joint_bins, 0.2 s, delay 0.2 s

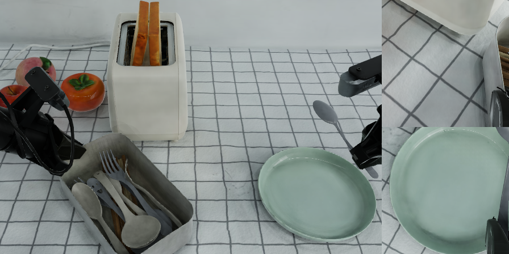R joints 5 97 -69 14 47 -31, 383 -221 121, 30 18 -94, 51 -86 -1, 9. L joints 3 115 -69 -65 39 104, 452 199 56, 41 -53 -74, -79 -62 1, 2. Camera 12 30 520, 73 -2 -68, -1 -100 2

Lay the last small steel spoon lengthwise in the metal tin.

128 128 128 128 128 127 0 128 128 128 128 128 128 0
